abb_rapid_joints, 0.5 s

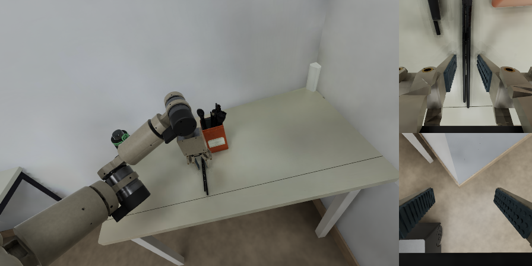R joints 117 -88 68 83 -11 -59 -154, 449 -433 -202, 41 -2 -91, -1 -100 2, 76. L joints -2 87 -45 -65 -44 111 -76, 588 349 26, 1 0 -100, 55 -83 0, 30. Base. Head 32 50. Camera 297 22 624, 51 49 -70, 48 -84 -25
T_ROB_R: MoveAbsJ [117.4,-88.3,67.9,82.7,-10.7,-59.3,-153.8], vmax, fine, tool0;
T_ROB_R: g_MoveTo 75.6;
T_ROB_L: MoveAbsJ [-1.5,87.4,-44.7,-65.2,-43.7,111.2,-75.8], vmax, fine, tool0;
T_ROB_L: g_MoveTo 29.6;
Set_base [0.0,0.0,0.0];
Set_head [32.1,49.8];

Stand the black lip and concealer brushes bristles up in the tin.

T_ROB_L: MoveAbsJ [-4.6,87.0,-43.9,-57.6,-45.2,107.7,-71.8], vmax, fine, tool0;
T_ROB_L: g_MoveTo 31.3;
Set_base [0.1,0.0,0.0];
